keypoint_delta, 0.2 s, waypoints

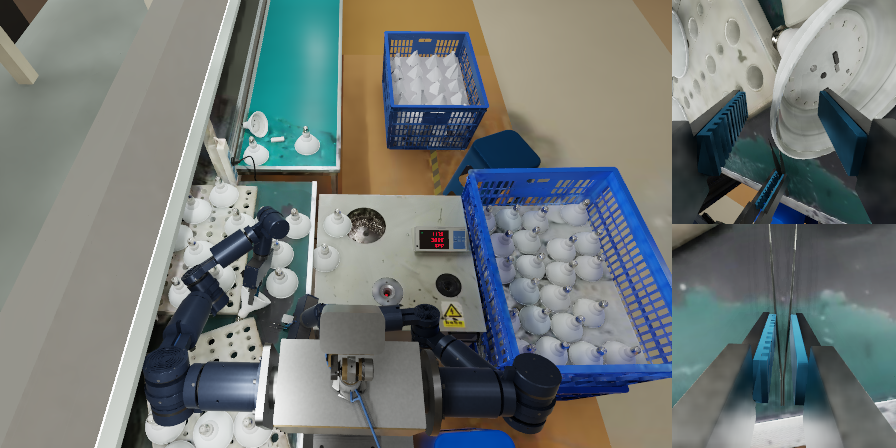R -173 1312 390, -49 87 9, 21 2 98, 9. L -287 1246 475, -23 78 -58, 15 61 78, 43. Camera 1407, 0 85 53, 100 0 0

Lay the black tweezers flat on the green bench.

R500500499496499480504500522 L500500500494473466506526534
